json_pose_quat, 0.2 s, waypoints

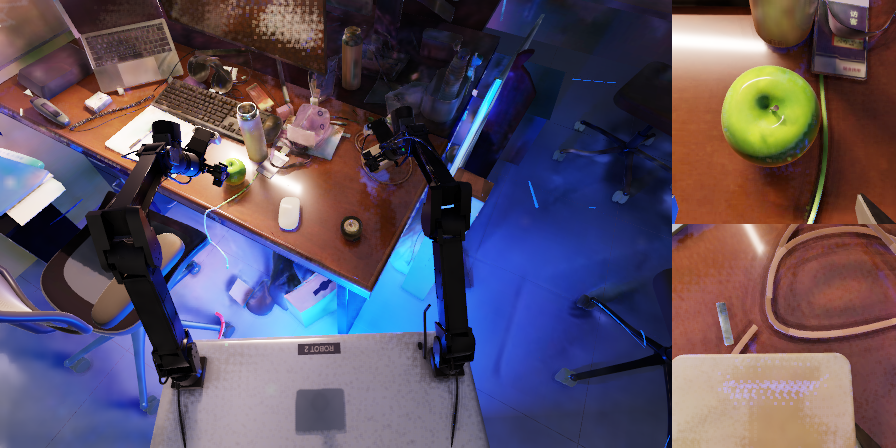R 593 -193 50, 48 30 -82, 53 -85 -1, 78. L 511 283 114, 54 -30 -79, -48 -88 1, 87. Camera -177 -33 886, 54 -2 -84, -4 -100 0
{"right": {"position": [0.593, -0.193, 0.050], "rotation": [0.085, -0.919, -0.260, -0.284], "gripper": 0.078}, "left": {"position": [0.511, 0.283, 0.114], "rotation": [0.084, 0.916, -0.234, 0.314], "gripper": 0.087}}

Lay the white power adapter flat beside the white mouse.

{"right": {"position": [0.559, -0.135, 0.067], "rotation": [0.086, -0.914, -0.252, -0.307], "gripper": 0.062}, "left": {"position": [0.511, 0.282, 0.114], "rotation": [0.083, 0.918, -0.227, 0.313]}}
